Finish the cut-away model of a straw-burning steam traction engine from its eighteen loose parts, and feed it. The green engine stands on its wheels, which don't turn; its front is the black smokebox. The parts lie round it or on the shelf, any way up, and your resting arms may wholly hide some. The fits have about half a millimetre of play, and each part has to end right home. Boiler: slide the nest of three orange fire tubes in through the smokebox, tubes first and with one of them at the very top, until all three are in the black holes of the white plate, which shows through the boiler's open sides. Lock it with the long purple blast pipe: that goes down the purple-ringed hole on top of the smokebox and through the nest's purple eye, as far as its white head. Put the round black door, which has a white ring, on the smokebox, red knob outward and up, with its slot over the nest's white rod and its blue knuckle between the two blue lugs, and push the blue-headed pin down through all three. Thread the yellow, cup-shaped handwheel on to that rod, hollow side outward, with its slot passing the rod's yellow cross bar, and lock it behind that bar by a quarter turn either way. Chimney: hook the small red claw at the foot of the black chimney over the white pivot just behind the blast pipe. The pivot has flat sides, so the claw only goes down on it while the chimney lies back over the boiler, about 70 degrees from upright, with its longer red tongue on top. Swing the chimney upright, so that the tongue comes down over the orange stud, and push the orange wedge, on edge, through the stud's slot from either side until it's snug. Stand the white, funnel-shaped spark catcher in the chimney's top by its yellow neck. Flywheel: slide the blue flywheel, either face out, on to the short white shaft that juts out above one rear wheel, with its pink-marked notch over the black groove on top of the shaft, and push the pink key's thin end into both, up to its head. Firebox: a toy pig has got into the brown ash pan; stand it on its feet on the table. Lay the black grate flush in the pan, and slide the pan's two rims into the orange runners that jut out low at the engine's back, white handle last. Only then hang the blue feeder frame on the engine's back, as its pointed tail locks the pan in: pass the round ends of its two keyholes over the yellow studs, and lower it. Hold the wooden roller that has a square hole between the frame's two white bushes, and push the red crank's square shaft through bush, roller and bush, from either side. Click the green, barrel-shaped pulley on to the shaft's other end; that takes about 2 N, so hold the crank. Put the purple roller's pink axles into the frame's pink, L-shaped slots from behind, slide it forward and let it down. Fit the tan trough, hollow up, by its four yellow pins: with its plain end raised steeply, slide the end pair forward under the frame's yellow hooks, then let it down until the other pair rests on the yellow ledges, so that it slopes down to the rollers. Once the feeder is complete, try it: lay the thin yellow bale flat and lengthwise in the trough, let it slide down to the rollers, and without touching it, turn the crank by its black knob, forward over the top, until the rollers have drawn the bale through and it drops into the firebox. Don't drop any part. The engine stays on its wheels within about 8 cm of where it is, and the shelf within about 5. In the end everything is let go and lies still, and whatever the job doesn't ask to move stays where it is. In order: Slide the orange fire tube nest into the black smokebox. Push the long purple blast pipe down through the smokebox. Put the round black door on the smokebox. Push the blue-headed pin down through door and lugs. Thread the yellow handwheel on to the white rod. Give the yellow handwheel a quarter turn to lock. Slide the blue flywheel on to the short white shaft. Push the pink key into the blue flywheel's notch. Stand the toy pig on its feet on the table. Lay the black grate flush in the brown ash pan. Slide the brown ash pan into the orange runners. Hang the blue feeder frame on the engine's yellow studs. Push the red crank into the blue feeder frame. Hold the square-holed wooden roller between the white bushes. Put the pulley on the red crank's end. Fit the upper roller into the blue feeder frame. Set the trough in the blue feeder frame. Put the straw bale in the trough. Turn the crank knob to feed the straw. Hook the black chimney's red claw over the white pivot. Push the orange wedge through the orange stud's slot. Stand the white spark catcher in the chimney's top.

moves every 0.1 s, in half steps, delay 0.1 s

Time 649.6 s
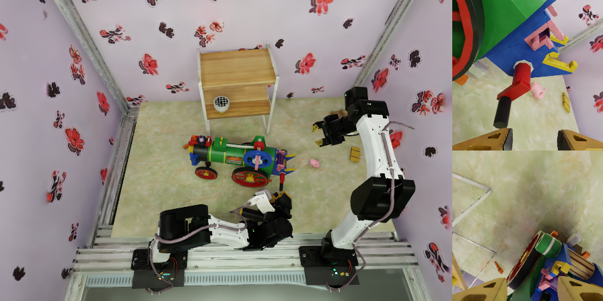C558 R581683382463587531529543414031 L547705335537520591564424491030

R560528578538472462500
R560530578537472460500
R560534578537474460500
R559542577535474461500
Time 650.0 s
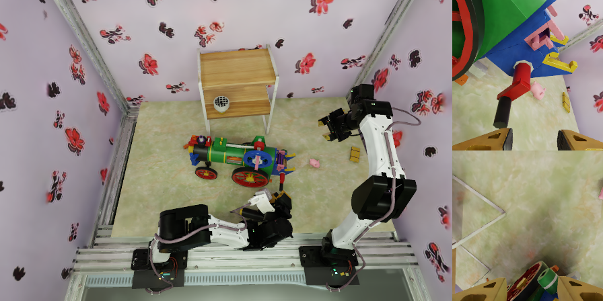C558 R589682390472586543546551428031 L547705335537520591564424491030

R560548574534474459500
R561544576535474461500
R561540576537474460500
R560538578538474459500
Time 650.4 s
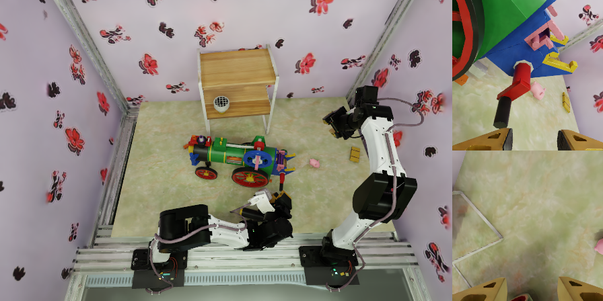C558 R596686396480582553561553441031 L547705335537520591564424491030

R559542577538472459500
R557540578540472458500
R557540578540472458500
R557540578542474457500
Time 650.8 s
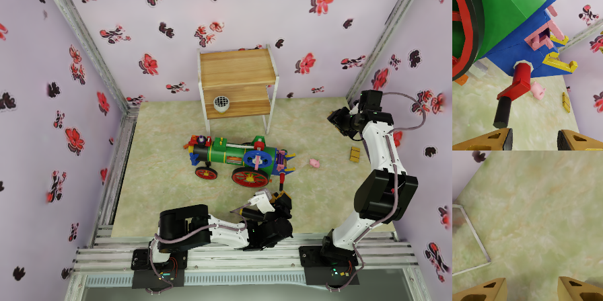C558 R604690403487576564576549457031 L547705335537520591564424491030

R556544576542474457500
R557544573542474457500
R557542573542472457500
R554540572543472459500
